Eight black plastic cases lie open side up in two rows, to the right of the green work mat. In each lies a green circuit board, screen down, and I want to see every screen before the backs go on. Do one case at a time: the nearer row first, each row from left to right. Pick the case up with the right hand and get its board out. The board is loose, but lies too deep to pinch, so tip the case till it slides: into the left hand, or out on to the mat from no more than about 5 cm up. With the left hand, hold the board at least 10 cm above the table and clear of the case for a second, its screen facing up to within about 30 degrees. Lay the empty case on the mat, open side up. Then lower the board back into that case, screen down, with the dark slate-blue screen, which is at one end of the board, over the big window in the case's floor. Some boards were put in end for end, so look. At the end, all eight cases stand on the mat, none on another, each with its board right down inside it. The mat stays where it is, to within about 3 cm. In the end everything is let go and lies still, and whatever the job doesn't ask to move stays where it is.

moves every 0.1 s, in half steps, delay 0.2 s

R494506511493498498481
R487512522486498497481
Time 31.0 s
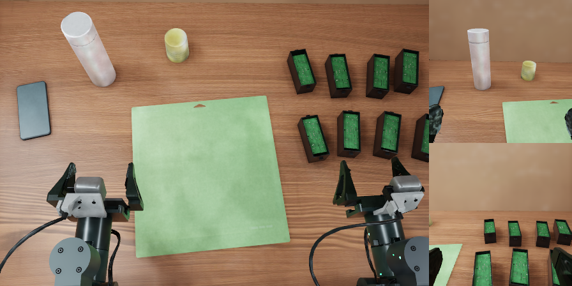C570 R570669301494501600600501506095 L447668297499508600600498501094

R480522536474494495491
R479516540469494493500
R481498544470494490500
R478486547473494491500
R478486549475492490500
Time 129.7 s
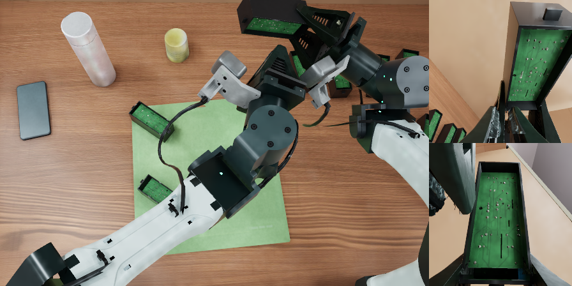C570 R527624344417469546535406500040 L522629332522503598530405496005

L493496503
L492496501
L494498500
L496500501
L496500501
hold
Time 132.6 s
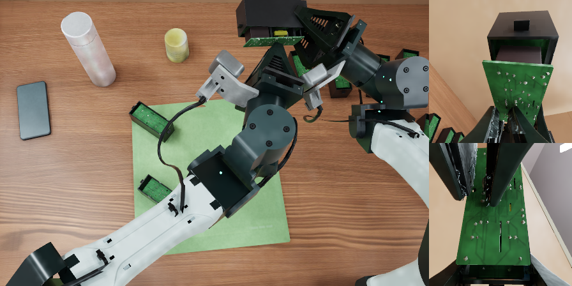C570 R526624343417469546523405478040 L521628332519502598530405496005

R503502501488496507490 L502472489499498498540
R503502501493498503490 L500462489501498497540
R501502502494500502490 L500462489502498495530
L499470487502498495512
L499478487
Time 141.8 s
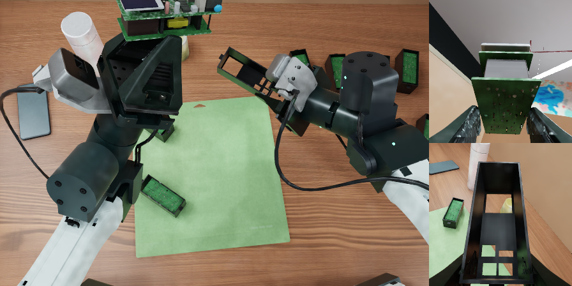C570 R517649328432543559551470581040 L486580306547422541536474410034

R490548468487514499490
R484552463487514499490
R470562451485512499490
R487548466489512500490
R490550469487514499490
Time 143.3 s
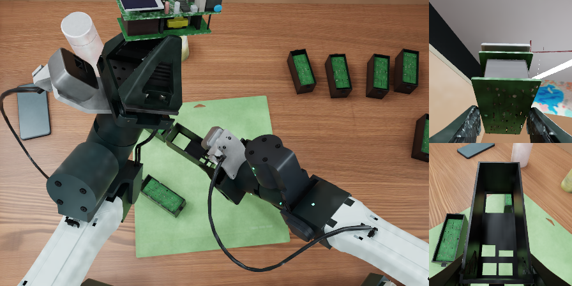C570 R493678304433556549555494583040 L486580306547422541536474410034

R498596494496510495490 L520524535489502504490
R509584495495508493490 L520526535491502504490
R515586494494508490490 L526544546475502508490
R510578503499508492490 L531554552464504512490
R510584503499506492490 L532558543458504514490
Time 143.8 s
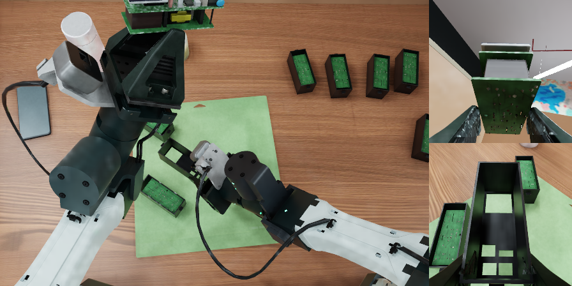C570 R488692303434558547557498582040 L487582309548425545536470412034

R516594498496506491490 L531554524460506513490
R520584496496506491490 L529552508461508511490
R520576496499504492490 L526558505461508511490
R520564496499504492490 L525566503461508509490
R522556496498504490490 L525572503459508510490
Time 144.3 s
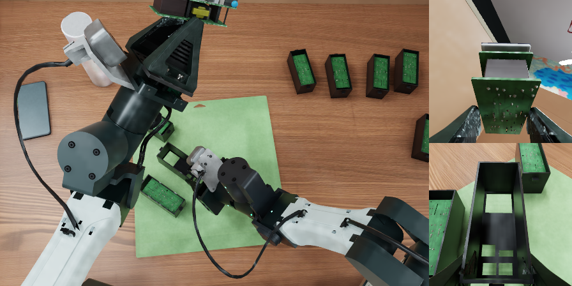C570 R486705305434557548558499582040 L491594319555449566540446426034

R524544495499504492490 L523576499457508510490
R522536496500504494490 L521578498456508509490
R524530495500504494490 L519574493458508508490
R528528494499506492490 L519570488457510506490
R526522494501506491490 L518566486457510506490
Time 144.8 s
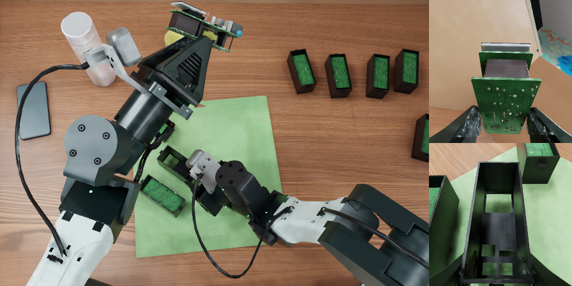C570 R485711305434558548558499582040 L493609322559479578543427447034

R526520494502506493490 L519558484459510505490
R526520494500504494519 L519548484463510504490
R525520492500504494519 L519542482464510501490
R523510493500504494512 L519544482462510502490
R519496495 L517548483460508501490
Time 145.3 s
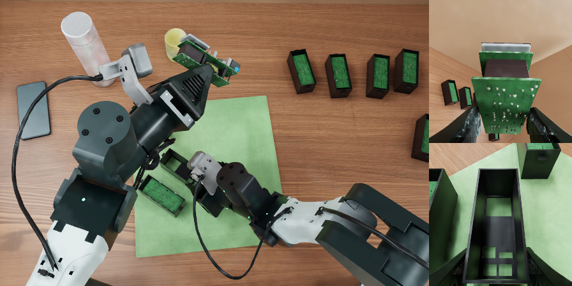C570 R486712304435559548558498581051 L493627321561512579547415476034

R521476492 L518550485460508501490
R523460487 L516556487458508501490
R524440484 L515564490455508500490
R528434483 L515566490455506500490
R544434485 L515564490455506500490
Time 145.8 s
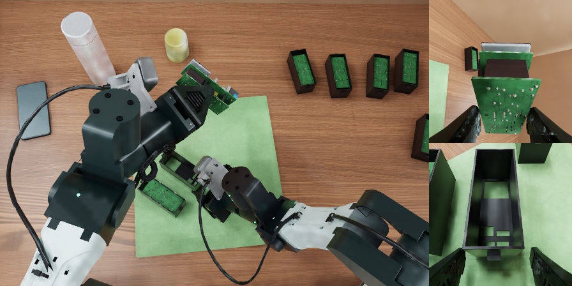C570 R491712302438562548559497581057 L494639317561538569550413503034

R558436488 L512562491455506500490
R545454495 L511542496470506499490
R553462503503508503500 L508536499475504497490
R565472502503514501500 L507534497473504498490
R583470504503520501500 L507544495468502500490
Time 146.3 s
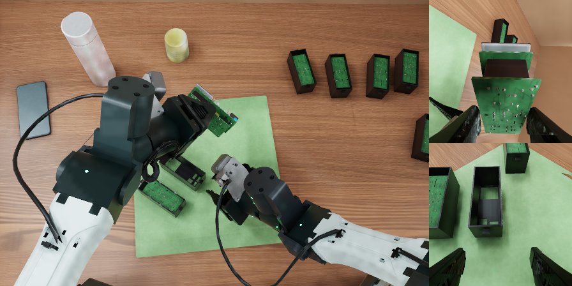C570 R499701299438560550561497579057 L494651314561557555552419527034

R559472507503514503500 L508534499478502498490
R560478511503518501500 L506534498478502498490
R573484510500522500500 L505538496473502498490
R589480513500528500500 L504548494468502500490
R561480513503520503500 L506538498476504499490
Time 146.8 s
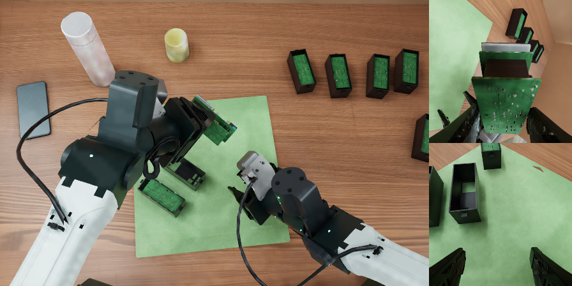C570 R511696300443560556568497573057 L494657313560566546552424540034

R561484513503520503500 L506536498477502496490
R573490510500524500500 L505536496473502498490
R589486513500528500500 L504548494467502498490
R560486511503520501500 L506538498475502497490
R560490511503518501500 L505536496475502497490
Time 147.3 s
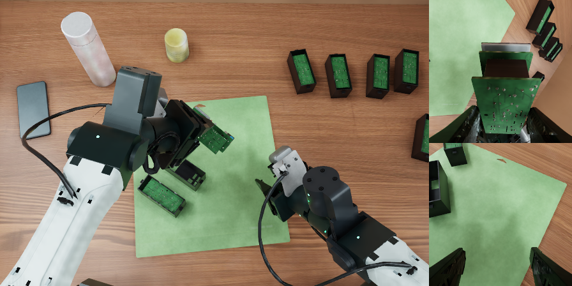C570 R528693303454560565580497560057 L493665311559574532552435555034

R572494508500522500500 L504538494473502496490
R585492510500526500500 L502546495467500498490
R553490505502514499500 L504540494475500497490
R553494505500512500506 L502540495475500497490
R565494507500516500506 L502546493473500496490
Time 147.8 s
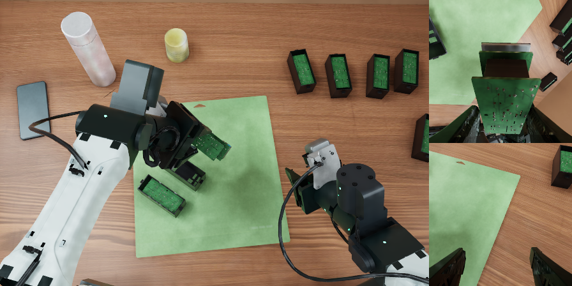C570 R543690306467559574590496543057 L492672310558579519552446566034

R578488513503520501500 L497560493466500496490
R550488506503510501500 L501546491473502498490
R547490505500510500500 L497542493483502496490
R557486510503514501500 L494542496492504495490
R575478516504520500500 L489556494492504495490
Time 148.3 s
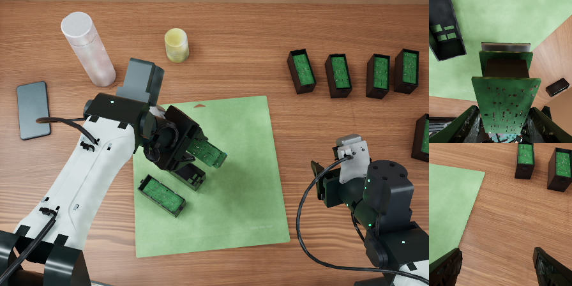C570 R558690308479560577596497528063 L490680309557582507551458575034

R550476513506512500500 L492556484488504496490
R549472515506510500507 L487556477483506500490
R560470522506514500507 L484548481482506503490
R577464526508520499500 L478552481481506505490
R551468521508510499500 L484542487484506504490
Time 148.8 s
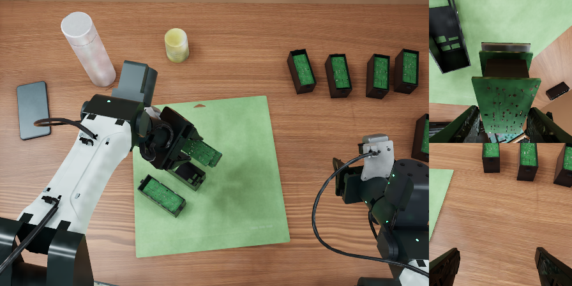C570 R570691309489561579599497516066 L488684311557582508550458576034

R553466525508510499500 L488534492491508504490
R563462529510514498500 L489530494491506504490
R580462533510520498500 L485530495491506505490
R554466524510512498500 L489526494491506504490
R556468523508514499506 L492524495493506503490
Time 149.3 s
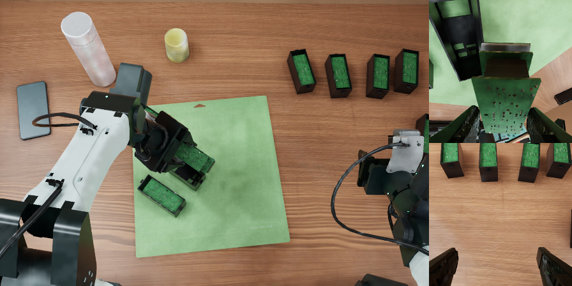C570 R584690312502562579600497500069 L484689309555583501552465578034

R567464528510516498506 L492524495493504503490
R585464531509522496500 L492524495493504503490
R561466524509514496500 L493524494493504503490
R561470524507516497500 L498520494494504502490
R575470527507520497500 L500518494494504500490
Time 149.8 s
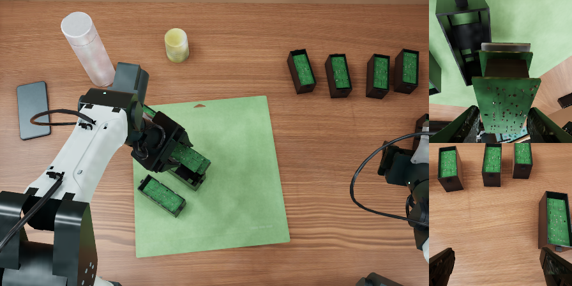C570 R599690315514562578599497484075 L482691309553585498553468579034

R593470530507524497500 L500518494494504500490
R568472521507518497500 L500518494494504500490
R568478521507512497500 L500514494
R571482522507508497500 L500508496
R576484524507506497500 L500504496
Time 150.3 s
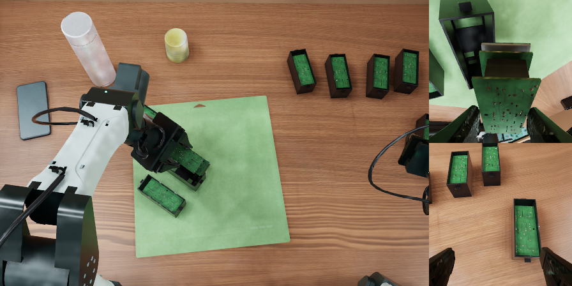C570 R612689318524561575596497472075 L482693309553585496554470579034

R552482523507500497500 L500504496
R529490519507496497500 L501502497
R515498516507494497500 L501502497
R509506512507496497500
R505512507504496499500
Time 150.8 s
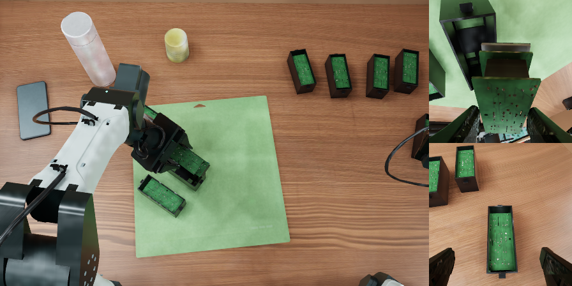C570 R623692320528561574594498467075 L482693309553585496555470578034

R499518498
R496520495
R496518495
R499518496
R496522495
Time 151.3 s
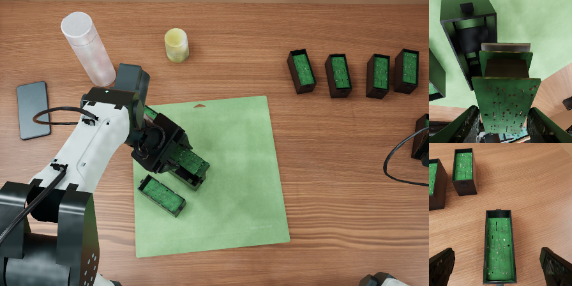C570 R624693322528559576594497467075 L482693309553585495555470578034

R496520495
R498514494
R499508496
R499504496
R499504496
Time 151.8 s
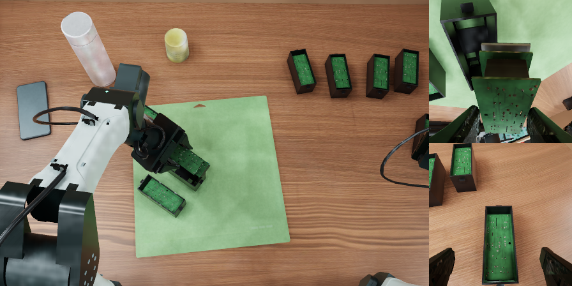C570 R623696322528559576594497467075 L482693309553585495555470578034

R499504496
R499504496
R499504496
hold
hold
hold
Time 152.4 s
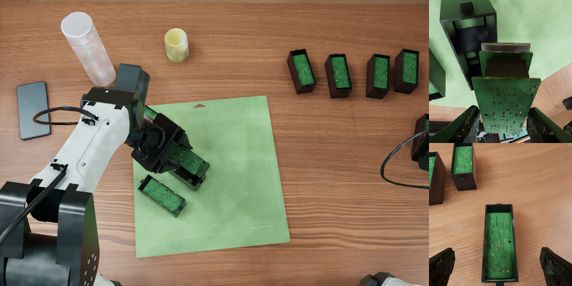C570 R623697321527559576595498468075 L482693309553585495555470578034

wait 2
L497506497
L495510493496498501490
L493514492495496504490
L492516495495496504490
L490516495495496504490
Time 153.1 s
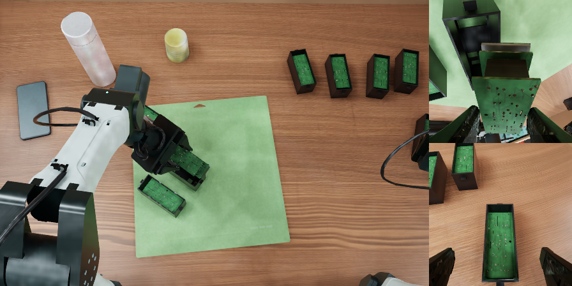C570 R623697321527559576595498468075 L482694308553585495555471579034

L490518495494494507490
L488518496494494507490
L489516498496494506490
L487518499496494506490
L487518501497494508490
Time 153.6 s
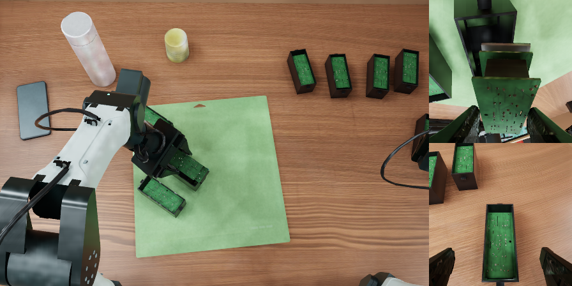C570 R623697321527559576595498468075 L481696307552585492554475580034

L488514502498494507490
L489510504500496506490
L491508504502496506490
L491506504
L491506504
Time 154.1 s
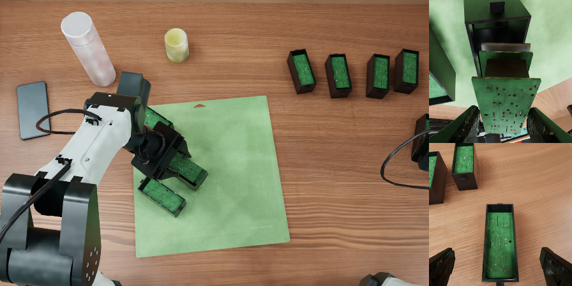C570 R623697321527559576595498468075 L481698306552585490553477582034

L491504505
L491502505
L494500502
L496500501
hold
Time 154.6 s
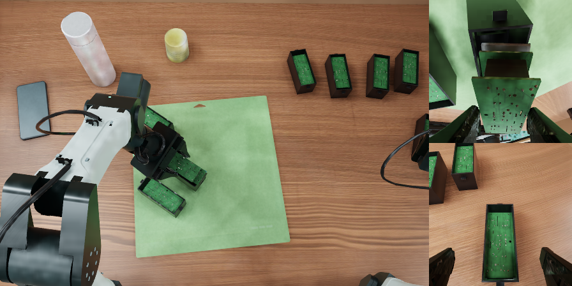C570 R623697321527559576595498468075 L480699306550586491552478582034

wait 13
L501496502
L501494502502502499490
L500494504504504499490
L500492506504504500490
L501494504
L501494504
L501494504
L501496504
L501496504
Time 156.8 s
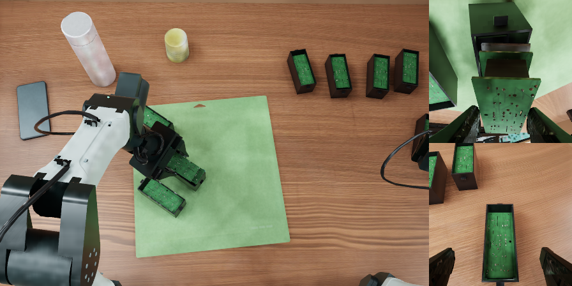C570 R623697321527559576595498468075 L479699306549587492552478582034

L502496506
L502496506
L502496506
L501496504
hold
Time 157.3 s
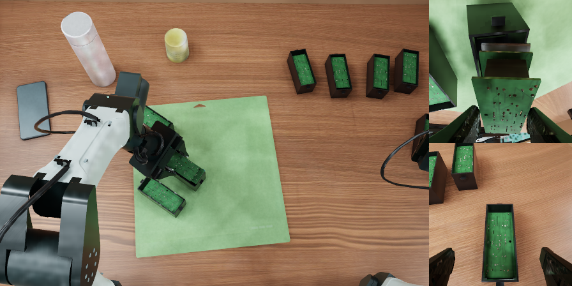C570 R623697321527559576595498468075 L479698307549587492553477582034

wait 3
L495500498
L490500495497500499490
L489500494
L484500493
L480500493496498500490
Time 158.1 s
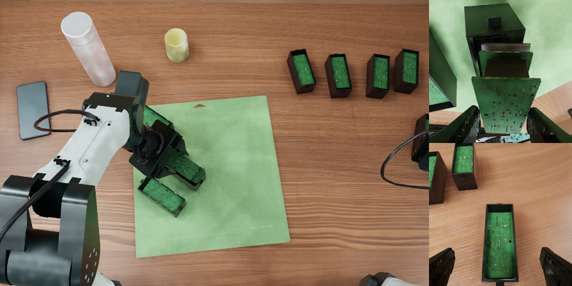C570 R623697321527559576595498468075 L479698307549587493554476581034

L482500492
L484500493
L485500495
L489504498496498501490
L493510503495498504490
